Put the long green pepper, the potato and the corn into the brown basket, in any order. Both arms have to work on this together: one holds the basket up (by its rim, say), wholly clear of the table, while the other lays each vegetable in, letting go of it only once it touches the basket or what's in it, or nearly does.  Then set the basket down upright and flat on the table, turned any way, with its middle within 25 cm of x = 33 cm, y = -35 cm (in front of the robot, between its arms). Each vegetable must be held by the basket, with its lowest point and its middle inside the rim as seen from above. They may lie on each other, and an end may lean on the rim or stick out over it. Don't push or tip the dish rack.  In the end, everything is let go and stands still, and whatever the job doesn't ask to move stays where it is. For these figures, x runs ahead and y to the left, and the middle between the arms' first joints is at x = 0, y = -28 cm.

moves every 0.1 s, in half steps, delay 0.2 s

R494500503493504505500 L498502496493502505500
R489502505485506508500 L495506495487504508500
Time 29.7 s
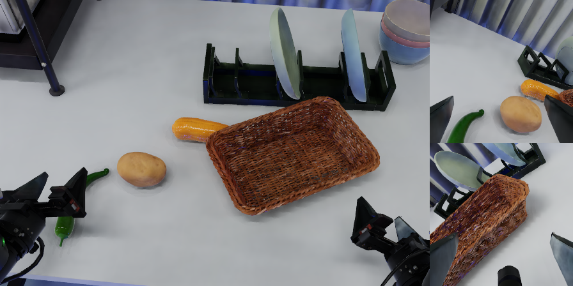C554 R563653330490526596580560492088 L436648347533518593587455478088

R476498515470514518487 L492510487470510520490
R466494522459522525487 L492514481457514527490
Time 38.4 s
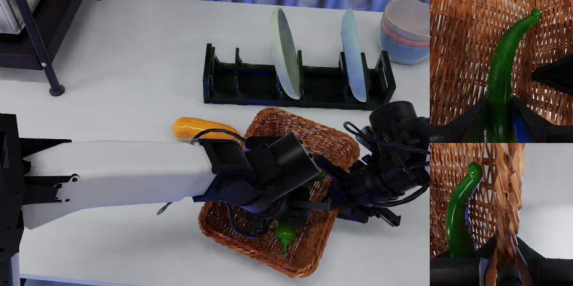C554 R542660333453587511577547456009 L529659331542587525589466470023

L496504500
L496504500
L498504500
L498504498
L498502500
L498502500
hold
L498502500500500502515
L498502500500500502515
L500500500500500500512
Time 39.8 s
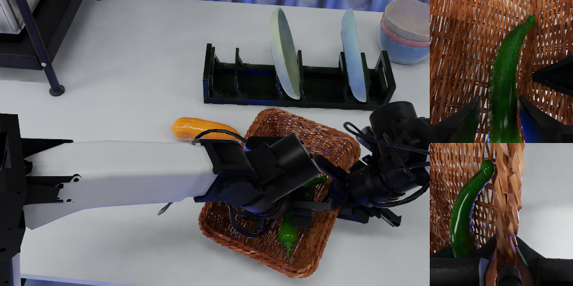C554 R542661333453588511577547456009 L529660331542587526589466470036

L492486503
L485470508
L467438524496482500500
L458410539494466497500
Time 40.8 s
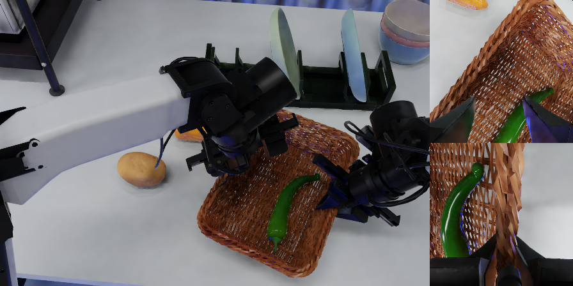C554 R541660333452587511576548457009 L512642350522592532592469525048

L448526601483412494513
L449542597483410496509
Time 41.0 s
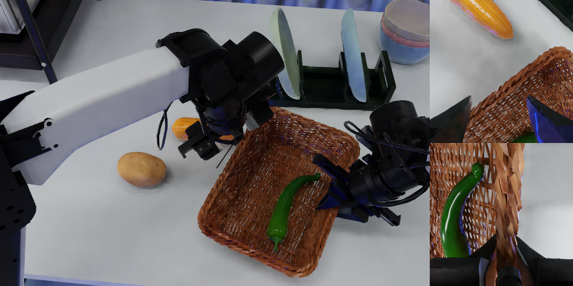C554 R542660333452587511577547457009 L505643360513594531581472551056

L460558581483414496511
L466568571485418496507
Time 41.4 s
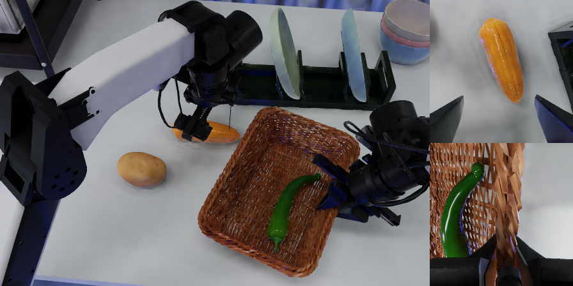C554 R542660333452587511577547457009 L495653378496597523541480589071

L505508511497478494500
L508498503499492494500
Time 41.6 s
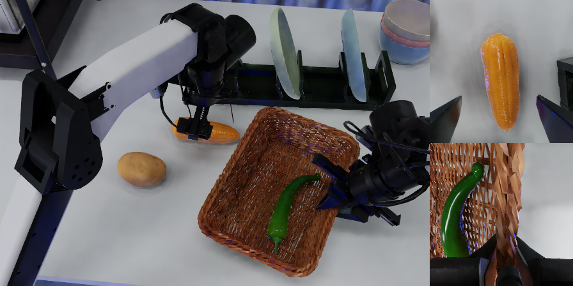C554 R542660333452587511577547457009 L492660382492598519523484596073

L508492501501498494500
L510492503501500494500
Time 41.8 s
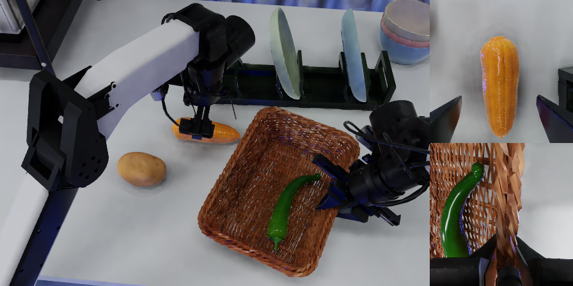C554 R542660333452587511577547457009 L492661383491598517518485597073

L510492503503500494500
L510490503503500494500
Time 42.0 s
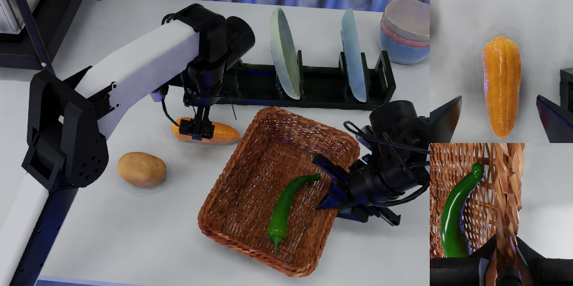C554 R542660333452587511577547457009 L492661383491598516517485597073

L508492503
L506494501
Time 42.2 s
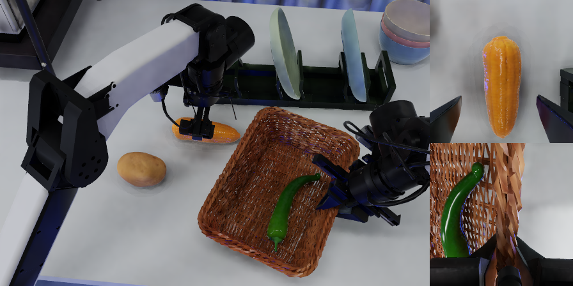C554 R542660333452587511577547457009 L492661383492598517517485597073

L504496502
hold
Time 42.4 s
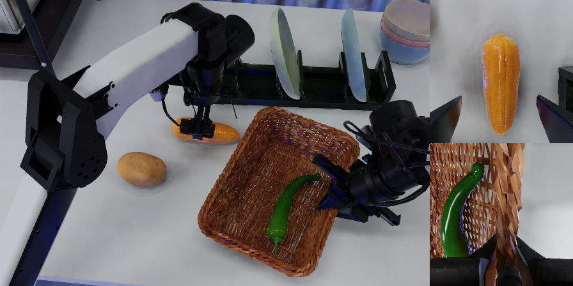C554 R542660333452587511577547457009 L492660383493598517517484597073

hold
hold
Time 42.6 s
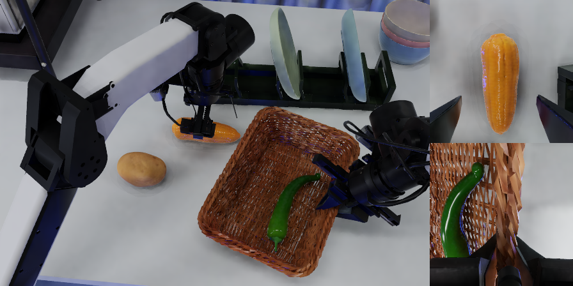C554 R542660333452587511577547457009 L493660383493598517517484597073

hold
L502512502
L502524504
L501546506
L499562510500498500500
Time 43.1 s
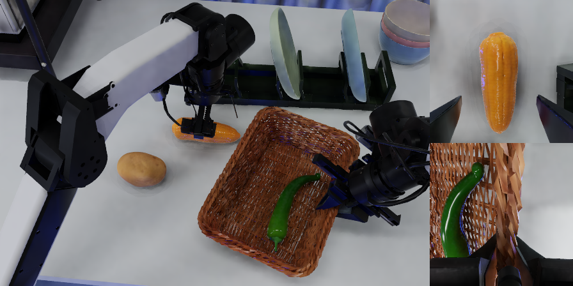C554 R542660333452587511577547457009 L493660383493598518517484597073

L497562512
L498556514
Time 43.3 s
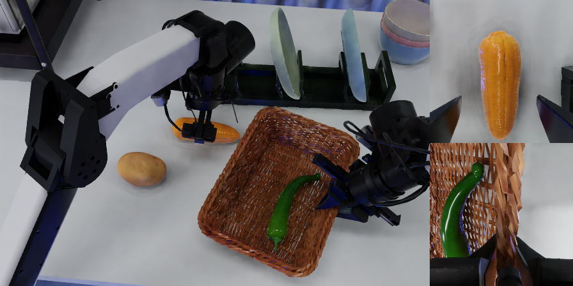C554 R542660333452587511577547457009 L493665383493598517517484597073

L495540511
L497528506
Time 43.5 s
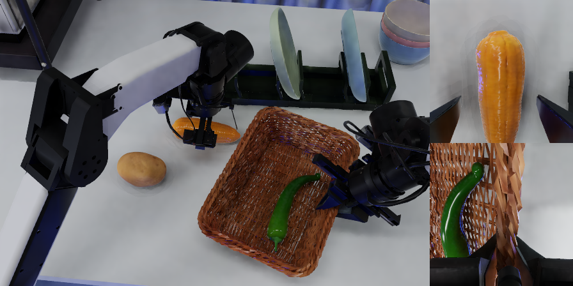C554 R542660333452587511577547457009 L493670384494598518516483597073

L496516502498500502460
L496512500498500502460
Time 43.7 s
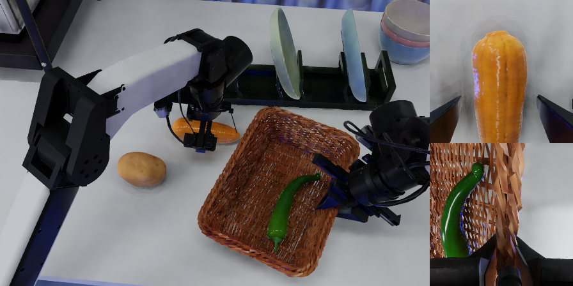C554 R542660333452587511577547457009 L493673385494598518515483597073

L496508500498500502460
L496506500498500502460
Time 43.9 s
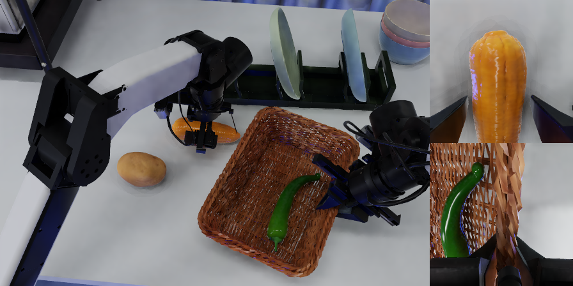C554 R542660333452587511577547457009 L493674386494598518515483597052

L496506500498500502460
L496508500498500502460
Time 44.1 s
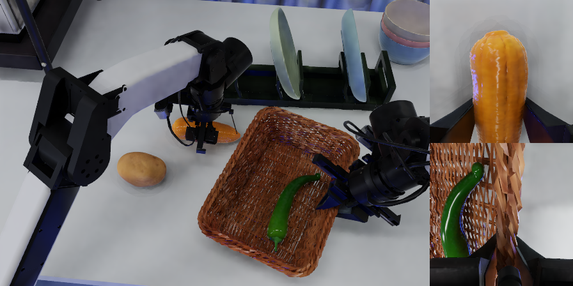C554 R542660333452587511577547457009 L493674386494598518515483597042

L496506498498500502460
L496490500
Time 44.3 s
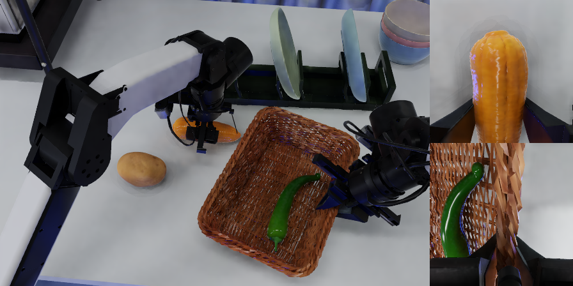C554 R542660333452587511577547457009 L493674386494598518515483597041

L496474500
L498440498506522497490
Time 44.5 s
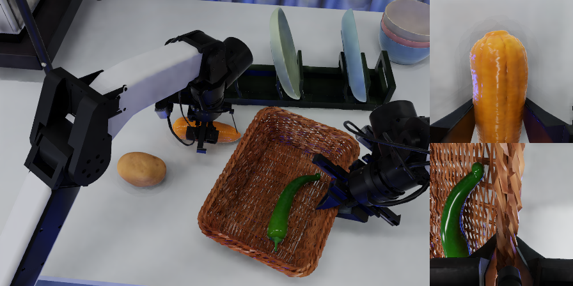C554 R542660333452587511577547457009 L493674386494598518515483597041

L500414496511542495490
L505398495513554492490
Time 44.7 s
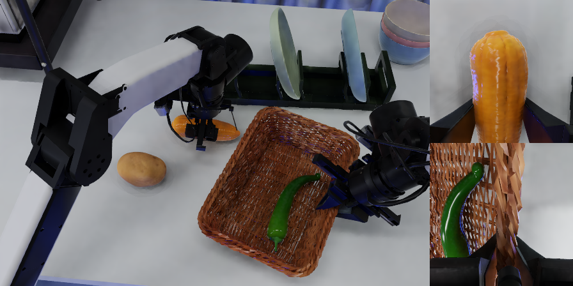C554 R542660333452587511577547457009 L493673386493598517515484597041

L508396497515556492490
L505426495510544497490
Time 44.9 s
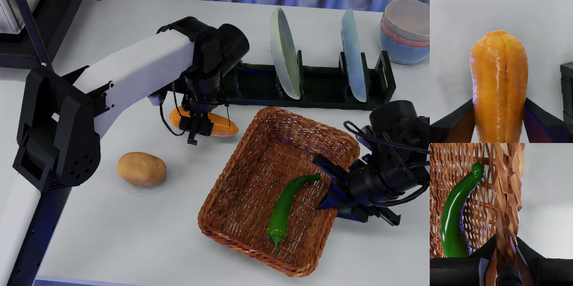C554 R542660333452587511577547457009 L493663385498598521530480593041

L503448496508532497490
L502474498504516500490
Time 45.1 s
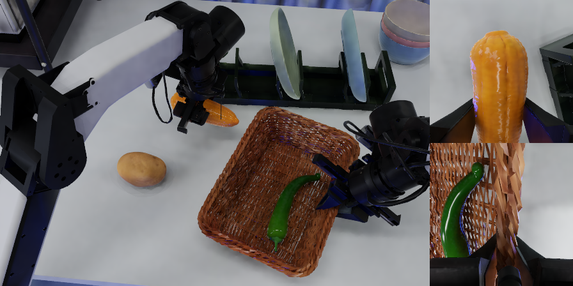C554 R542660333452587511577547457009 L493655385504597525543476587041

L502486500502508498490
L502490500
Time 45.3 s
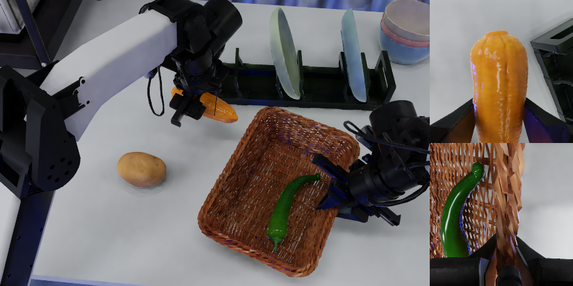C554 R542660333452587511577547457009 L493651385506596526550475583041

L502492502
L502492502
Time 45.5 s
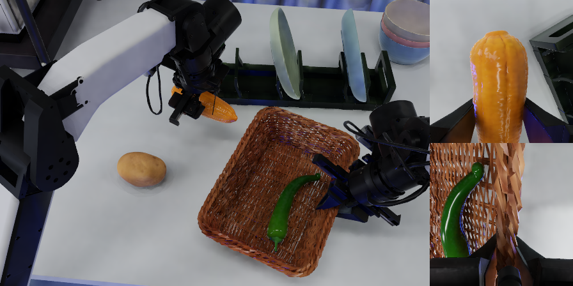C554 R542660333452587511577547457009 L493651384507596526552475582041

L502492502
L502492502
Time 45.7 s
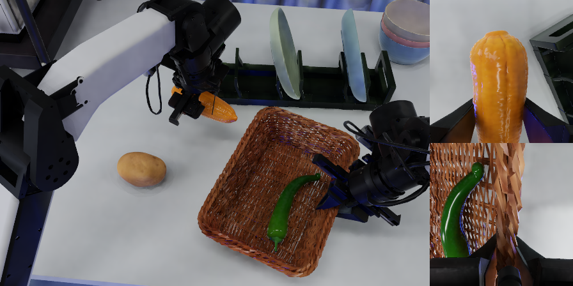C554 R542660333452587511577547457009 L493651384507596526552475582041

L502494502
L502496502
hold
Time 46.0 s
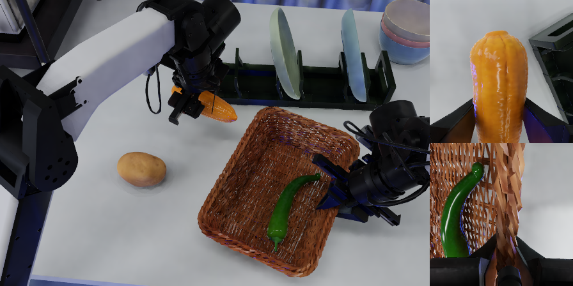C554 R542660333452587511577547457009 L493650384507596526552474581041

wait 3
L503486492500510502490
L506476483500518502490
L520458449496542502490
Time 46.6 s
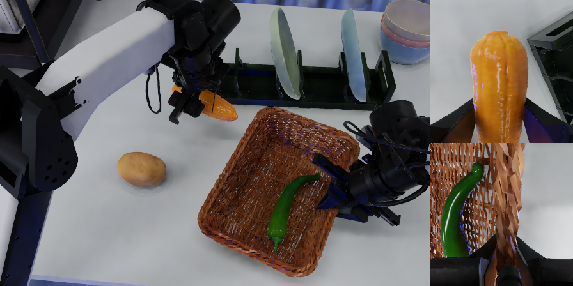C554 R542660333452587511577547457009 L494650385508596526553474581041

L531448422495560505490
L542456394493576505490
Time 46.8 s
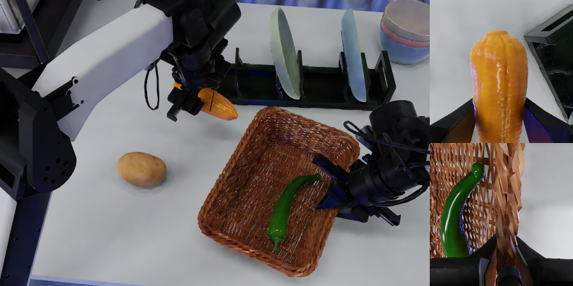C554 R542660333452587511577547457009 L494647383509596526558473577041

L544470384493580507490
L546490378491582507490
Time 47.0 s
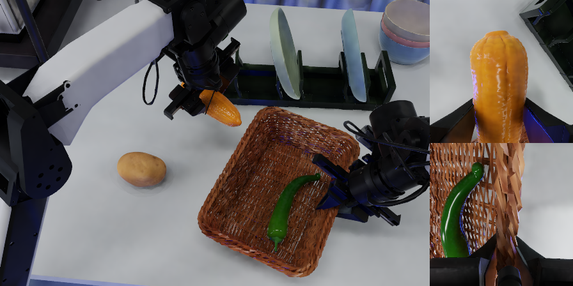C554 R542660333452587511577547457009 L498641375514596523573474564041

L544502378491582509490
L544520382493582507490
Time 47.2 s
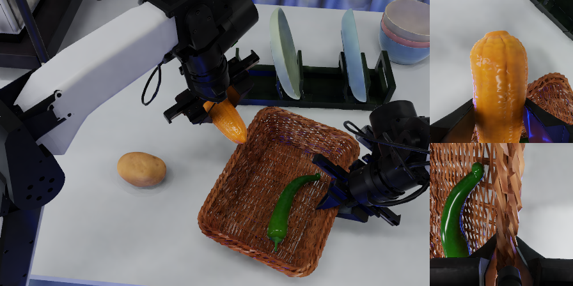C554 R542660333452587511577547457009 L503638364518597517587476544041

L544532384493582507490
L539560407493576505490
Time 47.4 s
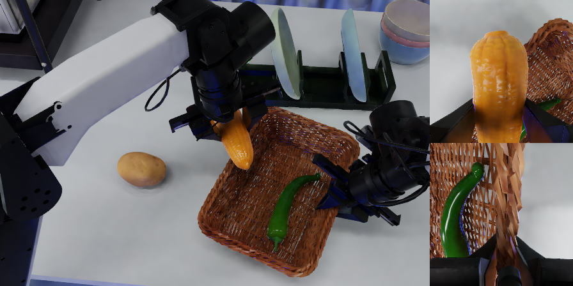C554 R542660333452587511577547457009 L507638353519598510596479521041

L536582429494568503490
L522582465498540502490
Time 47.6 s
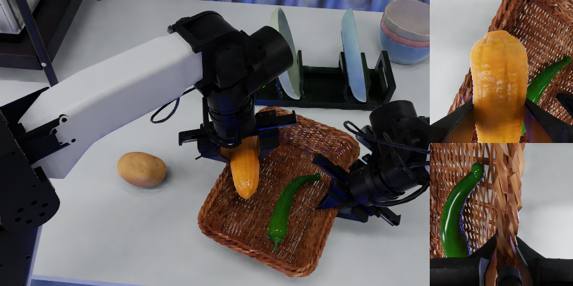C554 R542660333452587511577547457009 L511642342519598502598481496041

L516570484500518500490
L510546497
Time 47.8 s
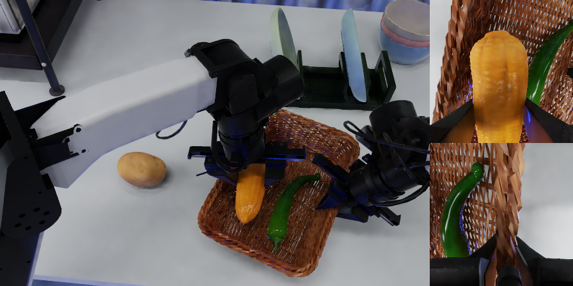C554 R542660333452587511577547457009 L513649337517598497596483478041

L508530499
L506516499
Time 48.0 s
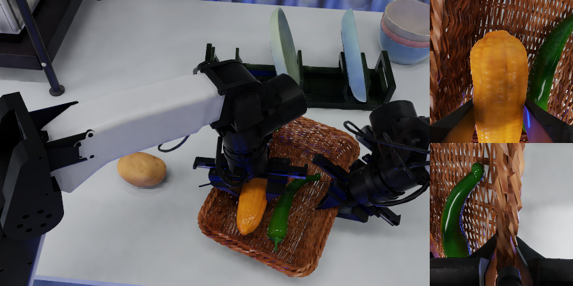C554 R542660333452587511577547457009 L514655336517598496595483474041

L504510498
L500508496
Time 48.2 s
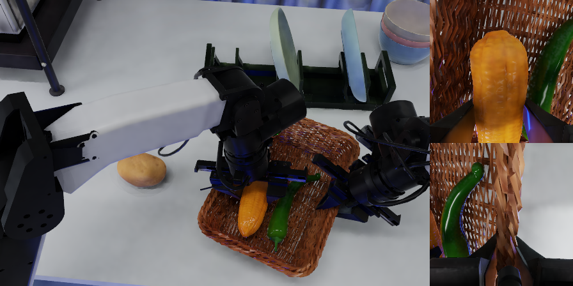C554 R542660333452587511577547457009 L515657336518598496595482474041

L500508496
L500508496
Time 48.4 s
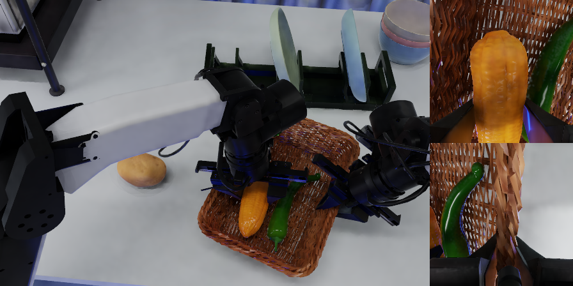C554 R542660333452587511577547457009 L515657336518598496595482473041

L500506496
L500506498
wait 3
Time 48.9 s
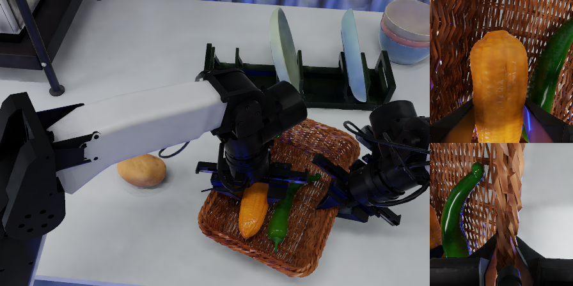C554 R542660333453587511577547457009 L515658336518598496595482473041

hold
L500502498498500500518
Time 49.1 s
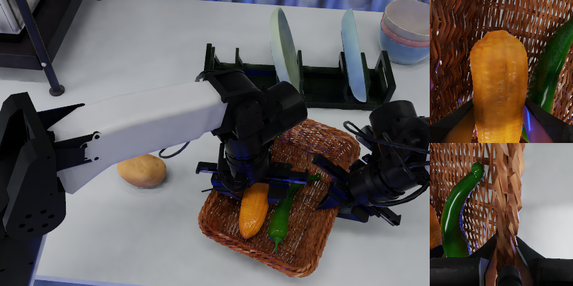C554 R542660333453588511577547457009 L515658336518598496595482473041

L500500498498500500518
L498500500500500500515
hold
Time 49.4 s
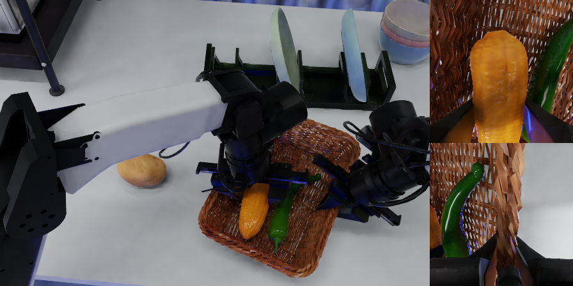C554 R542660333453588511577547457009 L515658336517598496595482473048

hold
L502496502
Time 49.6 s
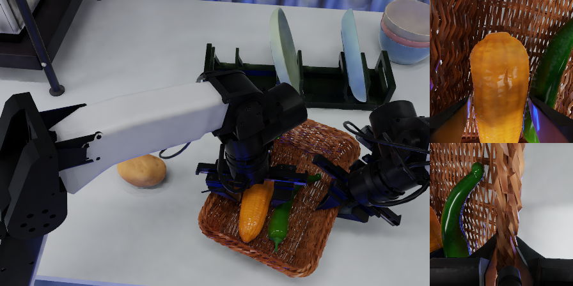C554 R542660333453588511577547457009 L515658335517598496595483473057

L502496502
L500480502
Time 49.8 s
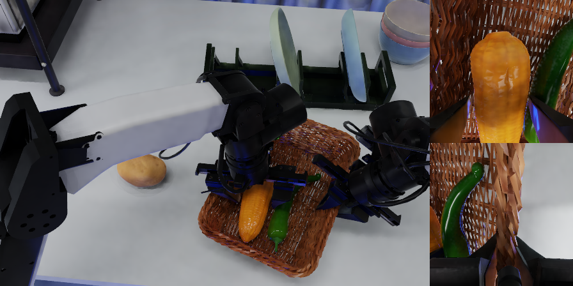C554 R542660333453588511577547457009 L515659335517599496595483473057

L498466500
L484432504502482502500
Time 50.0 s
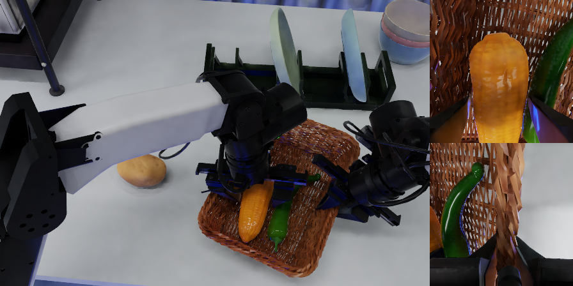C554 R542660333453587511577547457009 L515658336517598496595482473057

L471408508502466504500
L438416522505438505505
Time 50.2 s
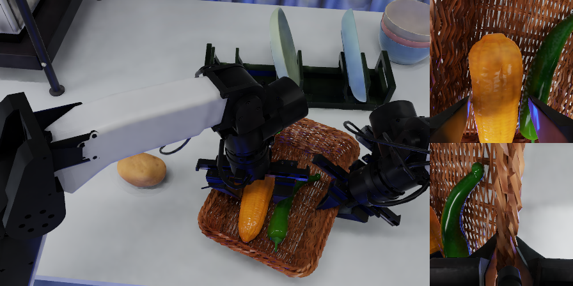C554 R542660333453587511577547457009 L515654336518598496595482474057

L411440533505420507505
L395482545505408509510
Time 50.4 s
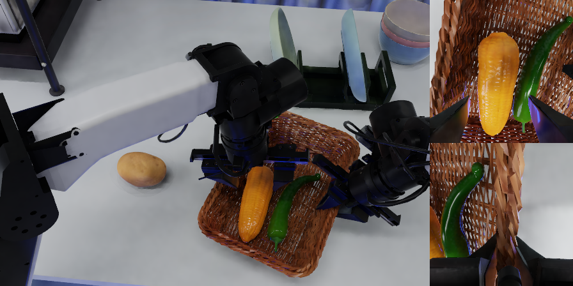C554 R542660333452587511577547457009 L513645337519598500597482485058

L393510547507408509508
L397532551509408509511
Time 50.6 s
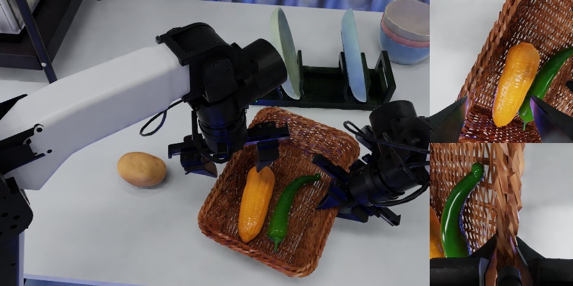C554 R542660333452587511577547457009 L504640340516599506598483510063

L404540552511408507508
L406548554511408505511
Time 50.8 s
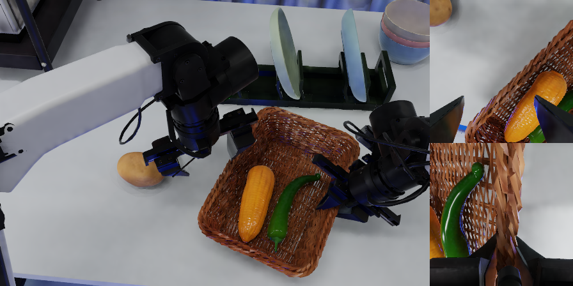C554 R542660333452587511577547457009 L494641344510599511592486537070

L408552553511408505508
L413552551511410507510
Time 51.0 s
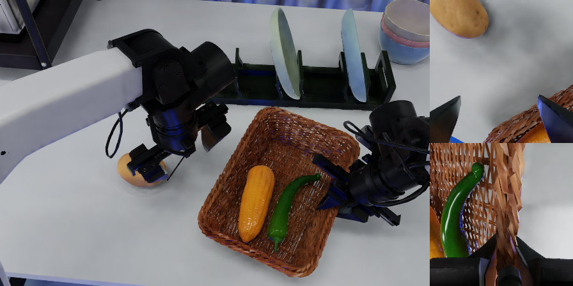C554 R542660333452587511577547457009 L484646348504599516579487561076

L417552546511414507506
L438538534509436505500
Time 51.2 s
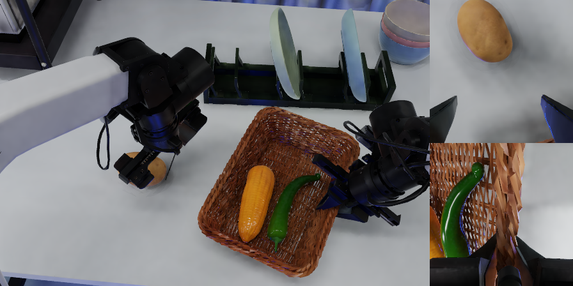C554 R542660333452587511577547457009 L476651353497598518559487580083

L457528523506456503500
L479512513504478502500
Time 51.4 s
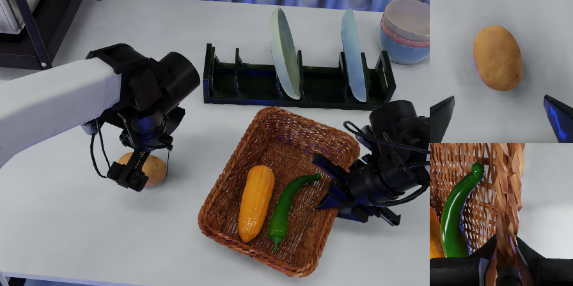C554 R542660333452587511577547457009 L469655356491598519538485591087

L489506505502488504500
L494502501
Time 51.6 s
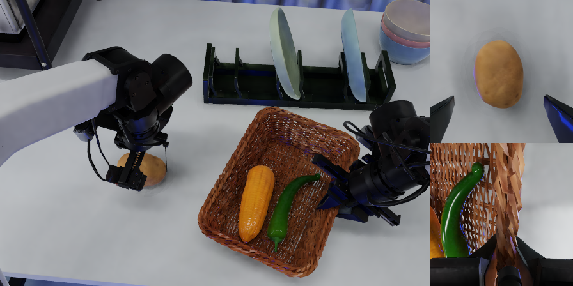C554 R542660333452587511577547457009 L466657358489597520527484595087

L494502499
L494500499
